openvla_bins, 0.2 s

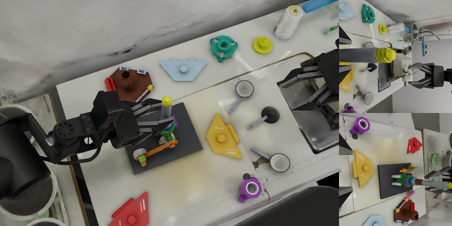R 261 -37 645, -69 41 60, -27 -91 31, 48. L -15 3 656, 85 -21 48, 38 88 -29, 32. Camera 799, 0 -35 -94

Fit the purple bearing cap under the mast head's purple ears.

123 159 140 129 129 134 128 115 132 121 128 128 128 80
